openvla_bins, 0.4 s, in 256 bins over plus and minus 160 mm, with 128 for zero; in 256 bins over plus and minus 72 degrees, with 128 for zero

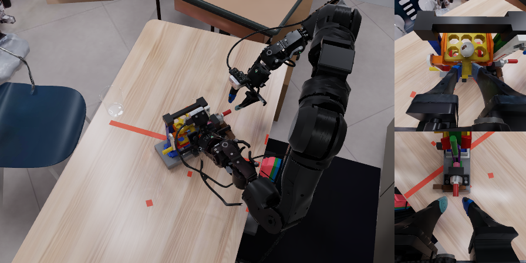R 121 -91 1299, -56 69 45, -53 -72 44, 31. L -10 0 1182, -43 -29 85, 85 -44 28, 17. Camera 1151, 0 -54 -84

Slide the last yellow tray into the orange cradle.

128 128 128 128 128 128 84 128 130 130 130 127 128 0
